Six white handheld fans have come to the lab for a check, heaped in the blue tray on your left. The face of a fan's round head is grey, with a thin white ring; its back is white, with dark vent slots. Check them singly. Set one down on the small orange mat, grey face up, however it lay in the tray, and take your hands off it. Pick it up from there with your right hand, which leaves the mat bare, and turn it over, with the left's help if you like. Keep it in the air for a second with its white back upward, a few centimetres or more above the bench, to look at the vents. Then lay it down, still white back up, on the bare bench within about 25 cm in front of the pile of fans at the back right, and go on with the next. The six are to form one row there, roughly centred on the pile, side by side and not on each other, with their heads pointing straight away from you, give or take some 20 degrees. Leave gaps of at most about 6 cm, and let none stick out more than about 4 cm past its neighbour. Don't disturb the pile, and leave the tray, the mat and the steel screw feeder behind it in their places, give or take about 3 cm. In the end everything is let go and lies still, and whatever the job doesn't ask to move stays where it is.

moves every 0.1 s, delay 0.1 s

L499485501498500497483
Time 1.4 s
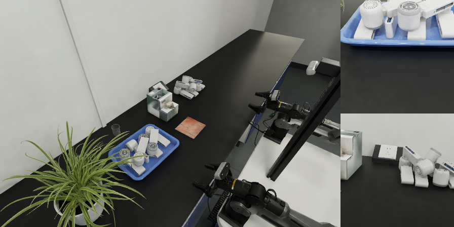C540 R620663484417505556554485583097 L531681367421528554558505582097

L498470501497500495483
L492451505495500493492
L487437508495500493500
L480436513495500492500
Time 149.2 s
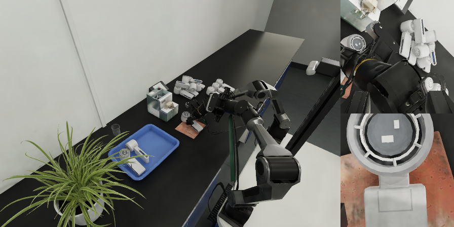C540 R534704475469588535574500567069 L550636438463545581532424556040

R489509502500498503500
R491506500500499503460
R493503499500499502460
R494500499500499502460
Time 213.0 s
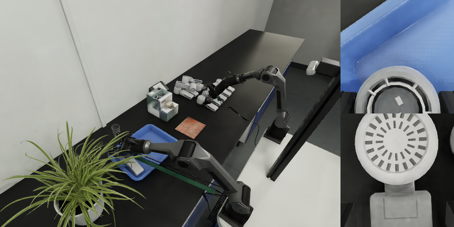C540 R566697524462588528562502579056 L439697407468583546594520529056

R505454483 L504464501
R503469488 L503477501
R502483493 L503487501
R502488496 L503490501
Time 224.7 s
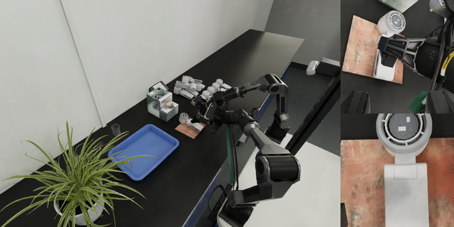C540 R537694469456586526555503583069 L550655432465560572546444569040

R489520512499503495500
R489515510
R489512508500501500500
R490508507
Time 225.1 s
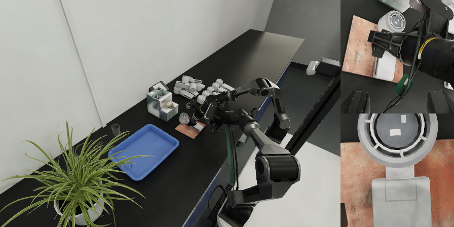C540 R533704473461588527557500582069 L550655432465560572546444569040

R490506506
R489502506
R490500506
R493496504500501502460
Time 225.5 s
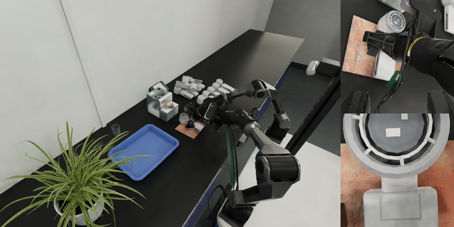C540 R531708474462588527557500582069 L550655432465560572546444569040

R495493503500501502460
R496490502500501503460
R496489502500500503460
R496489501500500503460
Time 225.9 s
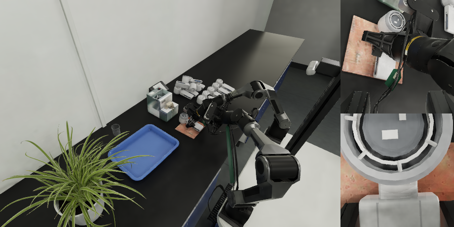C540 R531709474462588527557500582044 L550655432465560572546444569040

R496489502500500502460
R502479502498503501490
R507469502495505500490
R514470501490510500490
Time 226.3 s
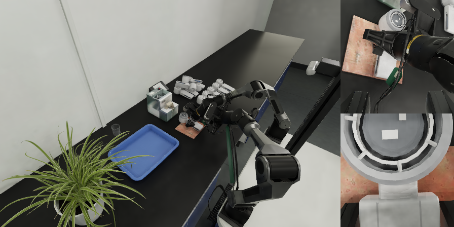C540 R532705475463589525560502580044 L550655432465560572546444569040

R517472500485513500490
R518479498482515500490
R519484496481515499490
R518486494480515499490
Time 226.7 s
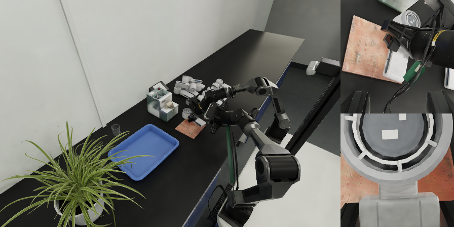C540 R536700475466592517571514569044 L550655432465560572546444569040

R518488491480515499490
R518488489479515499490
R517487487478515500490
R515486486477515500490
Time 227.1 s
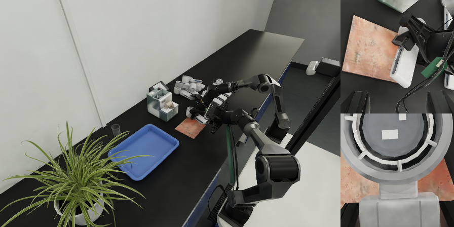C540 R541696473467594504581526553044 L550655432465560572546444569040

R514485485477515500490
R513483483476514500490
R512481481475514500490
R511479480475513501490 L504500508501499497500
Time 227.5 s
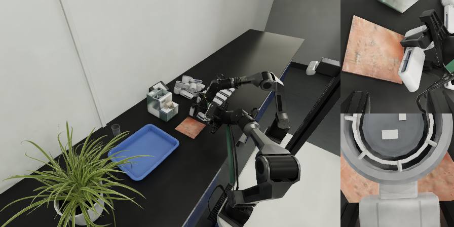C540 R544689470465593487588537530044 L550655432465560572545444569040

R510477479474512501490 L507499516502499495500
R508479480477510501490 L510498521503499493500
R506481481480508501490 L510498521504499493500
R505485483482506501490 L510497519504499493500
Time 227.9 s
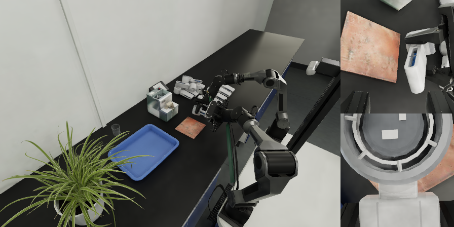C540 R545683467461589475589543512044 L552656437467561572541441569040

R505487483484505501490 L509497516504499494500
R504490484486504500490 L508496513504500495500
R503490484487503500490 L507496511504500496500
R503489484487503500490 L507495511503500496500
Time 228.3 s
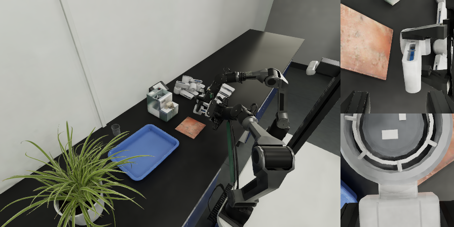C540 R546681466459586471589545506044 L554656441468561573538438568040

R503489484487503500490 L507496511503500496500
R503488484487503501490 L506495511503500497500
R503490485488502500490 L505496509503500497500
R503493486489501500490 L504495507503500497500
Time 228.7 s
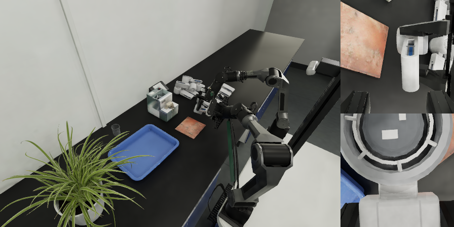C540 R546678465457584468589546500044 L555657443469561573536436568040

R502495486491500500490 L503495505503500498500
R502496486491500500490 L503494504503500499500
R502496486492499500490 L503494503
R501496486492499500490 L502494503
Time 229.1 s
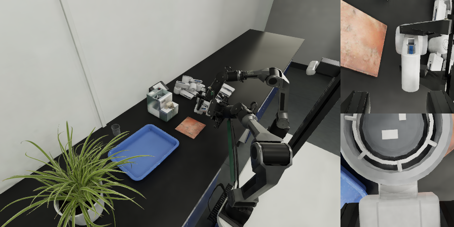C540 R546678465456583466589546498044 L556656444470561573535435568040

R501496488493499500490 L501495503
R501497492495500500490 L501495502
R501498495 L501496502
R500499498 L500498501
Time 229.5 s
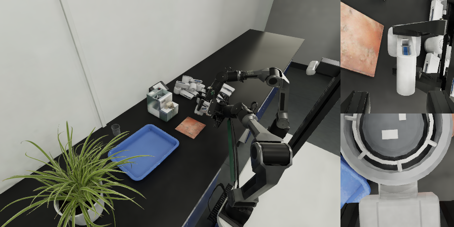C540 R547677462456581462589546496044 L556656444470560574535434567040

hold
hold
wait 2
L498504509500501500500
L497508518
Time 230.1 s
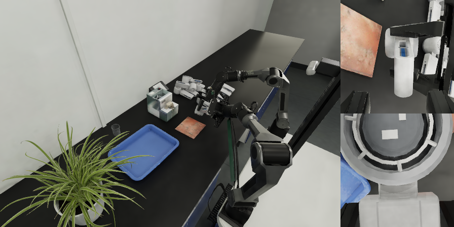C540 R547677462457581461589546496044 L556655445470559575535434566040

L495512526500502500500
L492515528
L492511521
L492509517
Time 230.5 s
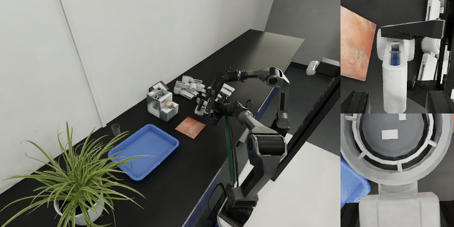C540 R547677462457581461589545496044 L555661454472560575536434566040

L492506514
L492505513
L494503510502499499500
L494502508
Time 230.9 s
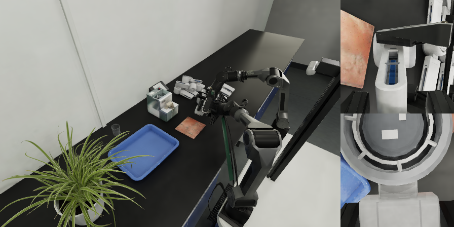C540 R547677462457581461589545496044 L554664458472560575537435566040

L494500506
L494500506
L495499504
L496497502501499500460
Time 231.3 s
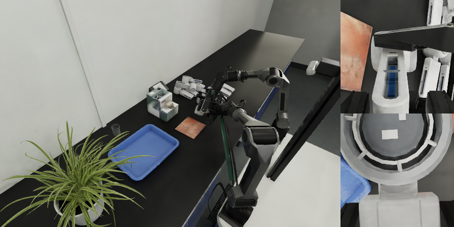C540 R547676462456581461589546496044 L553666461473560575537434566040

L496496500501499500460
L497494499502499500476
R500501498 L498493499502500499480
R501502498 L498493499502500499480
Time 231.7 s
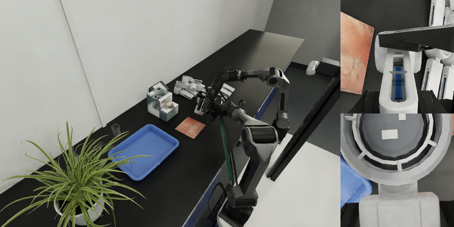C540 R546676462456581462589546495044 L553667461472560575537435566020

R501502498 L498494499502500499480
R501502498500499499540 L498497498501499499490
R501502498500499500540 L498500496
R501501498500499500533 L499501496500499499490
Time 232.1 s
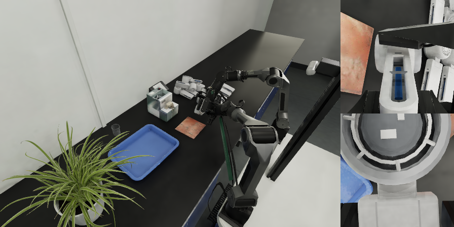C540 R546676462456581461589546495070 L552667461472560575536434566020

R501502499500499500513 L500500497495510514490
R501502500 L501497499491521528490
L501497499486533543490
L501497499483539552490
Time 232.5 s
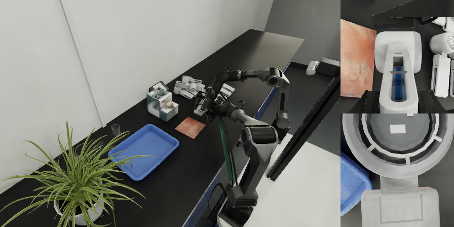C540 R546676462456581461589546496083 L552668460472560575561451562020

L501497499481542556490
L501496499481543557490
L502496499481544557490
L502497499481543557490
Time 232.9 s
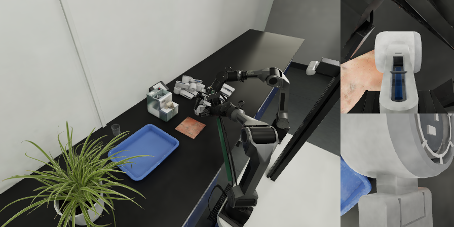C540 R547676462456581461589546496083 L551668459473560575596512524020

L502496500481543557490
L503497500481542556490
L502497499481543557490
L502497499481543557490
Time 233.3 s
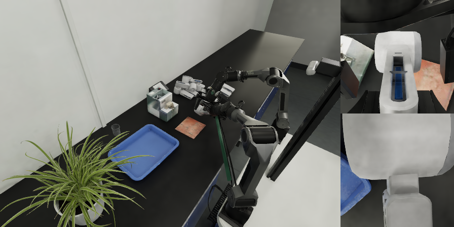C540 R547676462456581461589546496083 L550668459474561575562570464020

L503498499481543557490
L503498499481543556490
L503499499482540552490
L504499498483537549490
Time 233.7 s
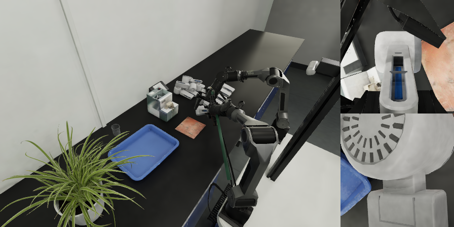C540 R547676462456581461589546496083 L549667459474561575496576436020

L504499498490523530490
L504499498495512515490
L504499499498504504490
L504498499
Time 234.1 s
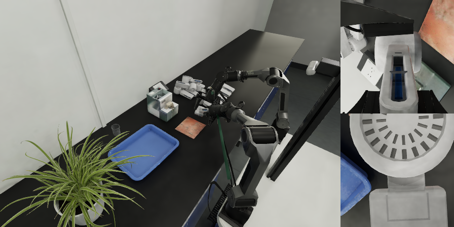C540 R547676462456581461589546496083 L549668459474562574464564433020

L504498499
L504497499
L503497499
L502498499
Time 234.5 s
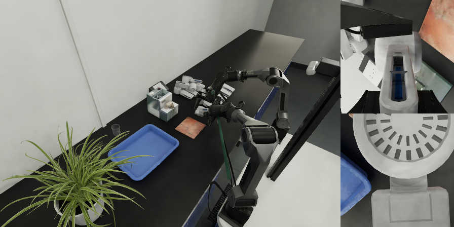C540 R547676462456581461589546496083 L549667459474562574463565433020

hold
hold
hold
hold
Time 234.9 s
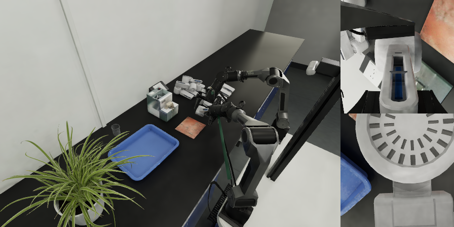C540 R547676462456581461589546496083 L550667459474562574464565433020

hold
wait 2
R503502503
R507504505
R506503505501500500460
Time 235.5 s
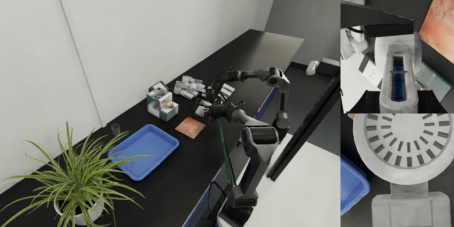C540 R548678462457581461589545496083 L550667459474562574464565433020

R503500503501500500460
R499496502501501501460
R499495502501501502460
R499496502501500501460
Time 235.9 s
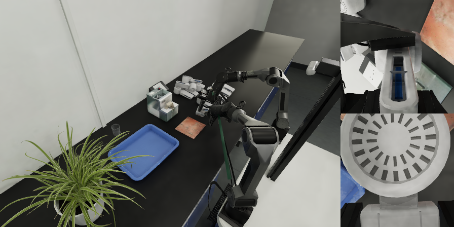C540 R548678463458582460589544496044 L550667459475563574464565433020

R499496502501500501460
R499496501501500501460
R499496501 L500500500501500500516
R499497501 L500500500501500500516
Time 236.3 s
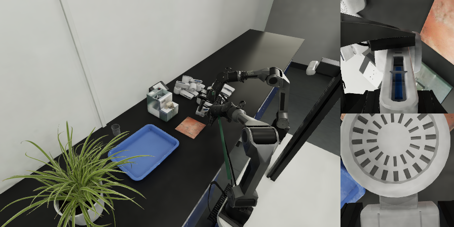C540 R548678463458582461589545496044 L550667459475562574464565433023

R499497501 L500500500500500500512
R499497501 L500503500
R499497500 L500504500
R499497500 L500505500
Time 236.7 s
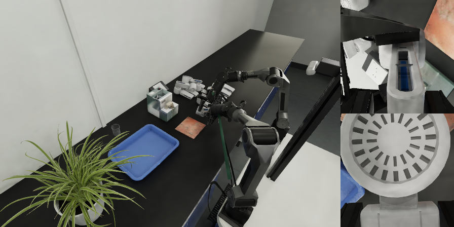C540 R549678463458582461589545496044 L550666459474561575463565434035

R499498500 L503498492
L505491485
R500504508505498501490 L507485476500498499500
R501509516510496501490 L508484469499497497500
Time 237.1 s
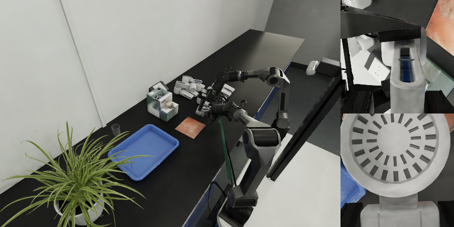C540 R549678464458582462589545498044 L551661455474560576463567435035

R502514526516494501490 L505490469501493491500
R502518532520492501490 L501496472502490486500
R502519535522491501490 L499502476503488482500
R502520536522490501490 L497505478504487480500
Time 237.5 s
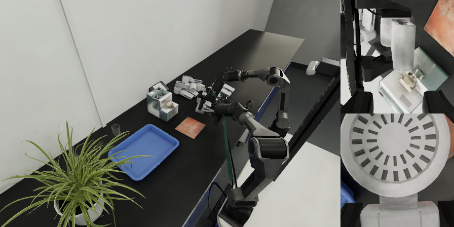C540 R550681472458587474588546513044 L553656448475559577476573437035

R503521536522490500490 L496506480504486479535
R503522536522489499490 L495506481504485479535
R504522536522489498490 L496506483505486479520
R504521536522488497490 L496507484505486479500
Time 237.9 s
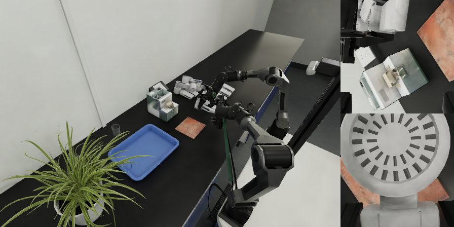C540 R550685483459591489584542533044 L552655441476558578502580440069

R504519536522488497490 L495508485505486480500
R504517536522487497490 L496507486506486479500
R503515536522487497490 L497507487507487479500
R503514536523486497490 L498506488507487479500
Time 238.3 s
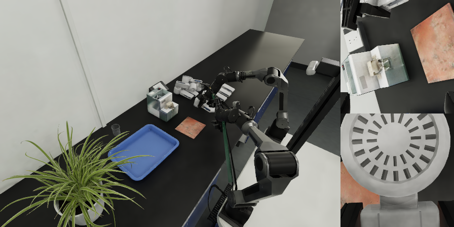C540 R552689493462592502579532552044 L551655435476557578527581449069

R503512536523486497490 L498507489507487479500
R502511535523485497490 L498507489507487479500
R501509534522485497490 L498507490507487479500
R500507533522485496490 L498507490507487479500
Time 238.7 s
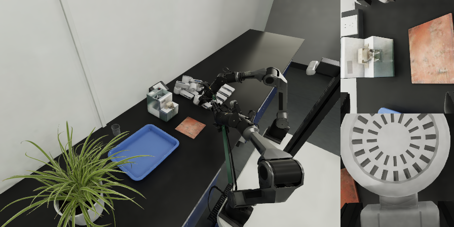C540 R553691504463591517570515570044 L550655430476555580554576464069

R500506529519486496490 L498507491507488479500
R499505525517488497490 L498508491507488479500
R498503518513491499490 L498508491507488479500
R497503512509495500490 L498508491508487478500
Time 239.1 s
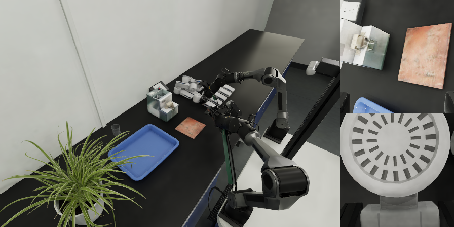C540 R553692509464590524563505578044 L550655426476553581570567477069

R498503509506496500490 L499508492508487478500
R498503508505497500490 L499509492508488479500
R498503507505497500490 L498509492508488479500
R497503507505498500490 L498509493508488479500
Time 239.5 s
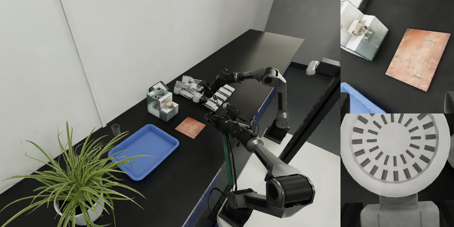C540 R553692510464590525562503579044 L550655421475551583585552494069

R498503505504498500490 L498509493508488479500
R499502503 L499509493508488479500
L498509493508489479500
L498509495507489480500
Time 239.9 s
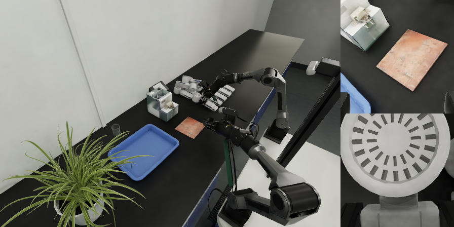C540 R553693512463589527560501580044 L549655417474548584595529513069

L499509498505492485500
L499508499505493486500
L498508499505493487500
L498508499505494488500
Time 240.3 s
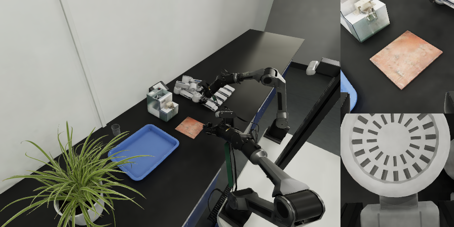C540 R553692512463589527560500580044 L549655414473546585596515523069

L498509499504493487500
L498509500504494487500
L498509502503495490500
L499508504501498494500
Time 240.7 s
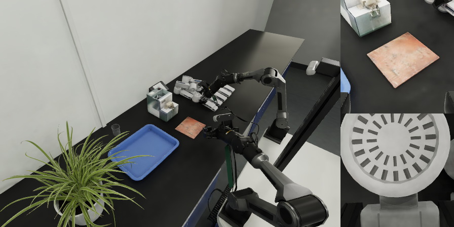C540 R553692512463589527560501580044 L549656412472545585596503529069

L499507506500499497500
L498507506
L498507506
L499507506
